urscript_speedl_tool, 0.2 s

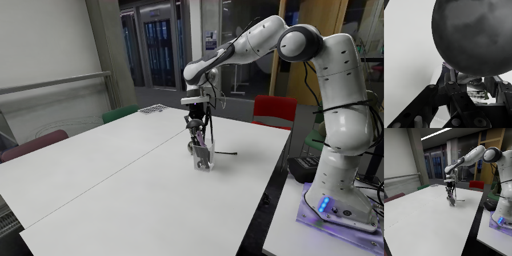R 13 417 859, 4 92 -39, -99 9 11, 42. Camera 657, -2 41 91, 100 5 0

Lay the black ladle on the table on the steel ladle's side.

speedl(in_tool([-0.002, 0.006, 0.001, -0.02, -0.01, -0.01]), a=5)
rq_move(250)
